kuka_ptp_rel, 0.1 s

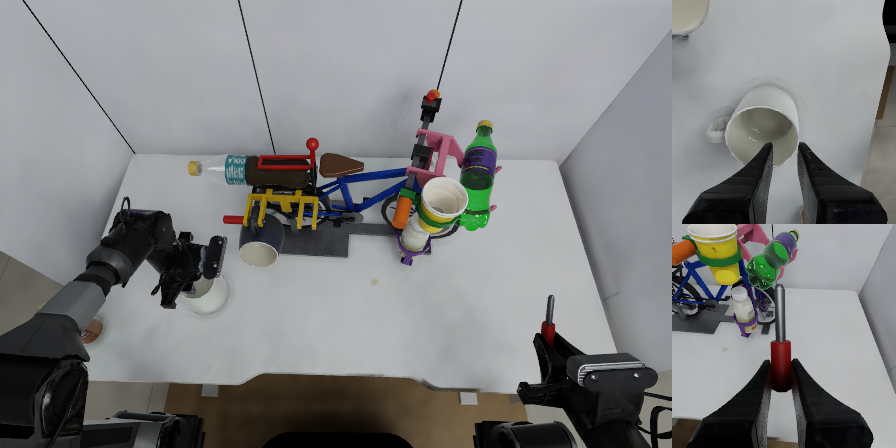R joints 7 10 -34 -1 57 0, 126 -296 294, 88 9 -47, 10 -99 -1, 16. L joints -3 87 -57 1 64 87, 262 295 138, -3 2 -100, -100 1 3, 21. Camera 1 -6 850, 49 2 -87, 3 -100 -1

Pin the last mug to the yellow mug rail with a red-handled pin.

R: GRIP(0.0)
L: PTP_REL {A1 0.54, A2 0.44, A3 0.03, A4 -0.25, A5 0.25, A6 -0.18}
L: GRIP(20.9)
